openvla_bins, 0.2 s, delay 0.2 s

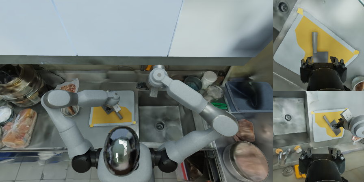R 35 -16 1003, -27 17 95, -96 -14 -24, 60. L -209 154 1249, -15 36 92, -78 54 -33, 69. Camera 1279, 2 -52 -86

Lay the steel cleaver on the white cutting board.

128 128 128 128 128 128 149 128 128 128 128 128 128 176
